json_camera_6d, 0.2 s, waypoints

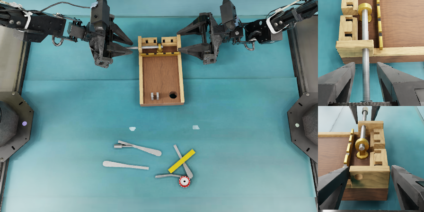R 68 -197 718, -99 8 12, -4 -96 29, 45. L -90 -178 714, 82 14 55, 3 96 -29, 24. Camera 685, 0 -28 -96
{"right": {"position": [0.068, -0.197, 0.718], "rotation": [-0.140, -0.283, -0.949, -0.041, -0.956, 0.292], "gripper": 0.045}, "left": {"position": [-0.090, -0.178, 0.714], "rotation": [0.565, -0.250, -0.786, 0.027, 0.958, -0.285], "gripper": 0.024}}

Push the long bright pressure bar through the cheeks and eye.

{"right": {"position": [0.068, -0.197, 0.718], "rotation": [-0.142, -0.284, -0.948, -0.040, -0.956, 0.292], "gripper": 0.000}, "left": {"position": [-0.098, -0.182, 0.703], "rotation": [0.564, -0.252, -0.786, 0.028, 0.958, -0.287], "gripper": 0.024}}
